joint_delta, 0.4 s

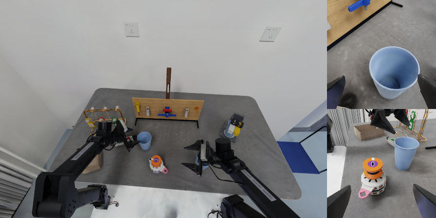R joints 18 55 28 -9 -57 -33, 196 -89 178, 15 92 -35, 99 -16 0, 77. L joints 2 71 38 -13 44 35, 311 190 142, 50 -67 -55, -79 -61 3, 90. Camera -101 2 845, 67 4 -75, 7 -100 1

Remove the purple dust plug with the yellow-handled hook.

R500500500500500500499 L378654745437123186446
